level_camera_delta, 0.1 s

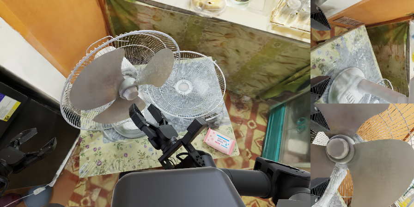R -45 538 196, -56 15 81, 58 77 26, 87. L -417 658 121, 33 58 74, 92 -3 -39, 88. Camera 898, 0 94 35, 100 0 0

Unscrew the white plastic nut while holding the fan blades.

R493493506497502506478 L512498494505498494459
